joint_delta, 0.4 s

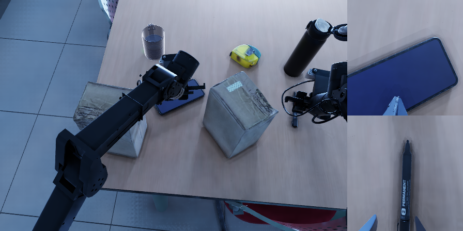R joints -5 129 110 -45 -6 2, 542 -329 66, 42 7 -91, -6 -99 -10, 35. L joints -29 146 137 -52 -13 -35, 545 53 62, 50 -4 -86, 15 -98 13, 0. Camera 100 9 758, 46 6 -89, 15 -99 1

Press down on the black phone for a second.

R498455487480502500501 L493530450548454527500
